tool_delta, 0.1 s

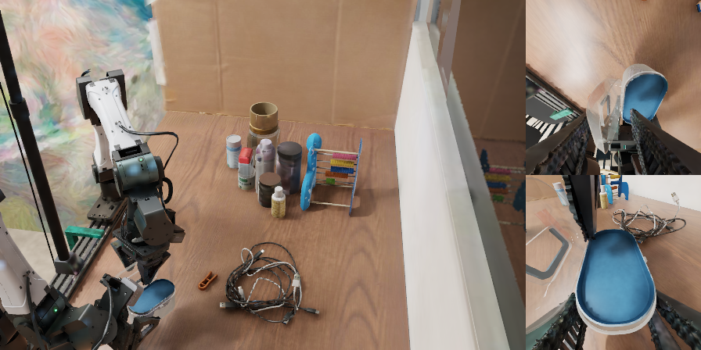R -243 854 682, 57 45 69, 77 1 -64, 56. L -253 786 737, -15 98 -13, 76 3 -65, 47. Camera 914, 0 59 81, 100 0 0

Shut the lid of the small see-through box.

R500500500500500500490 L498535473495498502499
